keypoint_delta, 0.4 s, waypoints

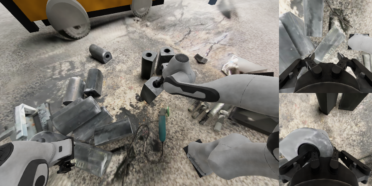R 176 644 446, -12 98 16, 98 8 20, 43. L -371 617 -37, 0 100 -4, 38 -4 -92, 85. Camera 911, 0 87 50, 100 1 0

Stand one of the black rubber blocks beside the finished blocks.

R517508495536502513460498483
